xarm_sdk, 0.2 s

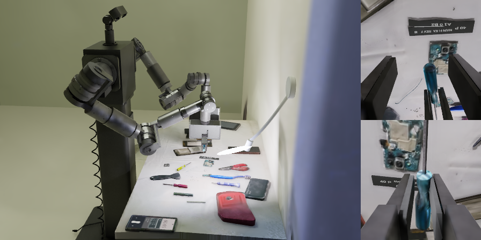R 458 -43 86, -2 25 -97, -100 -2 1, 11. L 451 31 119, -2 -14 -99, 99 -13 0, 37. Camera 511 -1777 869, -9 93 -34, 100 10 0
right.set_servo_cartesian([457.8, -42.6, 86.0, 179.4, 14.3, -88.8])
right.set_gripper_position(115)
left.set_servo_cartesian([451.3, 31.1, 119.4, 179.9, 8.2, 82.7])
left.set_gripper_position(398)

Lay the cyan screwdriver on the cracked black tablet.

right.set_servo_cartesian([447.7, -21.9, 85.0, 179.5, 14.2, -96.4])
right.set_gripper_position(0)
left.set_servo_cartesian([450.8, 30.8, 119.1, 179.9, 8.3, 82.5])
left.set_gripper_position(389)
